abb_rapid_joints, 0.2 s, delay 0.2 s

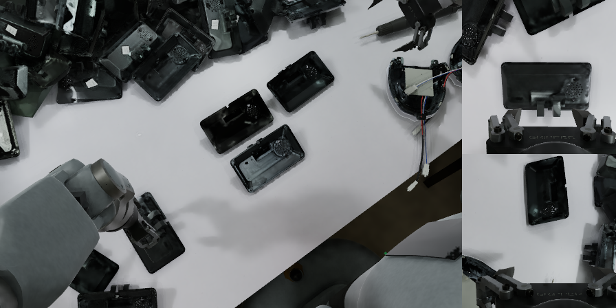R joints -56 16 15 110 -5 -17 -68, 434 -353 143, 33 24 -91, 94 0 34, 102. L joints 118 53 -35 -108 118 -8 -27, 382 271 78, -2 -14 -99, 100 -1 -2, 71. Camera 162 222 947, 27 -18 -95, -57 -82 0
T_ROB_R: MoveAbsJ [-56.2,16.3,15.0,109.9,-4.7,-16.6,-67.6], vmax, fine, tool0;
T_ROB_R: g_MoveTo 101.6;
T_ROB_L: MoveAbsJ [118.1,53.3,-34.9,-108.4,118.4,-8.5,-27.0], vmax, fine, tool0;
T_ROB_L: g_MoveTo 70.6;

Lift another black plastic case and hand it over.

T_ROB_R: g_MoveTo 101.8;
T_ROB_L: MoveAbsJ [124.2,53.3,-36.6,-105.9,118.6,-7.2,-24.0], vmax, fine, tool0;
T_ROB_L: g_MoveTo 70.0;
